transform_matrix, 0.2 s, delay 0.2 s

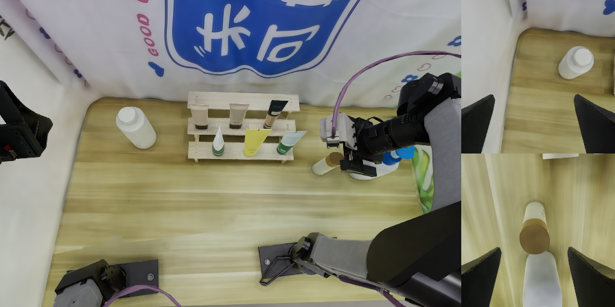R 225 -340 138, 8 39 -92, 99 -17 1, 73. L 275 271 315, 83 -1 -55, -1 -100 1, 87. Camera 85 -20 663, 31 -9 -95, -11 -99 6
right matrix: 0.147 0.986 0.080 0.225 0.904 -0.167 0.394 -0.340 0.402 0.015 -0.916 0.138; gripper: 0.073
left matrix: 0.553 -0.006 0.833 0.275 0.007 -1.000 -0.012 0.271 0.833 0.013 -0.553 0.315; gripper: 0.087

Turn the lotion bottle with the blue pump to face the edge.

right matrix: 0.154 0.986 0.068 0.225 0.901 -0.168 0.401 -0.340 0.406 -0.001 -0.914 0.098; gripper: 0.067
left matrix: 0.553 -0.006 0.833 0.275 0.007 -1.000 -0.012 0.271 0.833 0.013 -0.552 0.316
